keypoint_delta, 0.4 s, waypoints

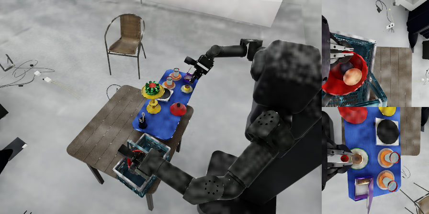R 222 957 1087, -34 92 17, 44 -1 90, 20. L -161 1010 440, -41 89 21, 45 -1 89, 7. Camera 1192, 0 75 66, 100 0 0

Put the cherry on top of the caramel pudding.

R500500500508499517491500482 L503559501499502494505502506
